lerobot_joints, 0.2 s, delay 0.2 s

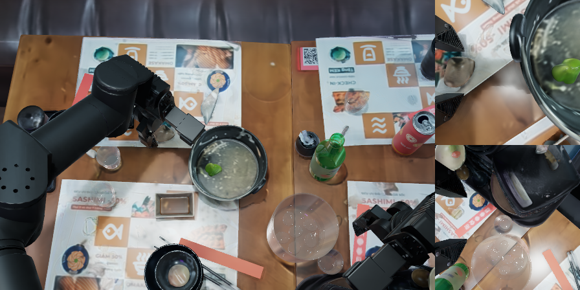R joints -64 -83 64 -154 6 29 91, 267 -218 225, 0 -1 -100, 74 67 0, 59. L joints 97 153 69 -60 2 -3 -62, 545 191 15, 0 -1 -100, -81 59 0, 61. Camera 144 51 1057, 34 1 -94, 2 -100 0
{"right_j1.pos": -63.7, "right_j2.pos": -82.7, "right_j3.pos": 64.5, "right_j4.pos": -154.0, "right_j5.pos": 6.2, "right_j6.pos": 29.0, "right_j7.pos": 91.0, "right_grip.pos": 55, "left_j1.pos": 96.6, "left_j2.pos": 152.5, "left_j3.pos": 68.7, "left_j4.pos": -60.2, "left_j5.pos": 1.8, "left_j6.pos": -2.8, "left_j7.pos": -61.6, "left_grip.pos": 56}

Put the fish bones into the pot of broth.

{"right_j1.pos": -63.7, "right_j2.pos": -82.7, "right_j3.pos": 64.5, "right_j4.pos": -154.0, "right_j5.pos": 6.2, "right_j6.pos": 29.0, "right_j7.pos": 91.0, "right_grip.pos": 56, "left_j1.pos": 97.0, "left_j2.pos": 152.9, "left_j3.pos": 68.6, "left_j4.pos": -59.4, "left_j5.pos": 1.5, "left_j6.pos": -3.1, "left_j7.pos": -61.2, "left_grip.pos": 57}
